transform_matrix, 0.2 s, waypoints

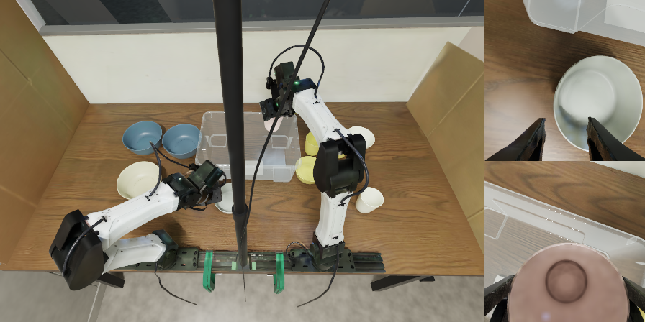R 478 -107 226, 52 20 -83, 34 -94 -2, 77. L 199 111 107, 44 -13 -89, 13 -97 21, 34. Camera -190 -15 882, 56 3 -83, 2 -100 -2
right matrix: 0.786 0.338 0.517 0.478 0.272 -0.941 0.202 -0.107 0.555 -0.018 -0.832 0.226; gripper: 0.077
left matrix: 0.887 0.134 0.442 0.199 0.212 -0.968 -0.132 0.111 0.411 0.211 -0.887 0.107; gripper: 0.034

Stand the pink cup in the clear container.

right matrix: 0.798 0.295 0.526 0.500 0.243 -0.955 0.168 -0.086 0.552 -0.006 -0.834 0.132; gripper: 0.035
left matrix: 0.898 0.127 0.421 0.204 0.189 -0.976 -0.109 0.118 0.397 0.178 -0.900 0.059
